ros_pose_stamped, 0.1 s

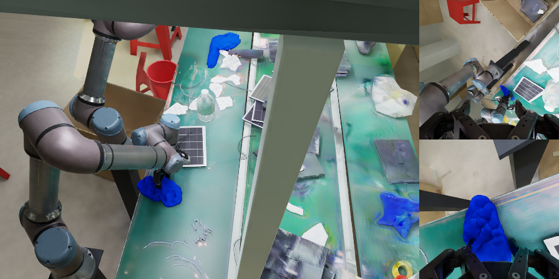R 243 128 22, -12 -35 -93, 28 89 -37, 71. L 164 701 398, -26 -81 -53, 73 19 -65, 87. Camera 543 -616 1320, -8 61 -79, 99 13 0
right_pose: {position: {x: 0.2433, y: 0.1275, z: 0.0224}, orientation: {x: -0.149, y: -0.970, z: 0.187, w: 0.031}}
right_gripper: {position: 0.0706}
left_pose: {position: {x: 0.1642, y: 0.7005, z: 0.3980}, orientation: {x: 0.422, y: 0.767, z: -0.475, w: 0.092}}
left_gripper: {position: 0.0867}

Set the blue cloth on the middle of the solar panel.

right_pose: {position: {x: 0.2407, y: 0.1197, z: 0.0245}, orientation: {x: -0.149, y: -0.970, z: 0.188, w: 0.030}}
right_gripper: {position: 0.0537}
left_pose: {position: {x: 0.1641, y: 0.7006, z: 0.3979}, orientation: {x: 0.421, y: 0.767, z: -0.475, w: 0.092}}
left_gripper: {position: 0.0875}
